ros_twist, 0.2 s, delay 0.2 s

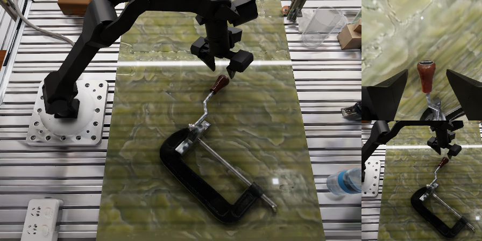R 482 107 62, 23 -24 -94, 72 -61 33, 67. Camera 354 -316 709, 0 37 -93, 100 -1 -1

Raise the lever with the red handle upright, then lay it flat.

twist: {linear: {x: -0.017, y: 0.019, z: 0.054}, angular: {x: 0.00, y: 0.00, z: 0.00}}
gripper: {position: 0.077}
